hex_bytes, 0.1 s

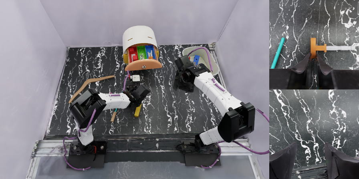R 238 793 461, 11 91 39, 96 0 -26, 51. L -36 910 499, -10 60 79, 99 8 7, 9. Camera 951, -2 86 50, 100 3 0

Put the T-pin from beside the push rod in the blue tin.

8008008008008008006E980B8078077F57FD7F3FFF
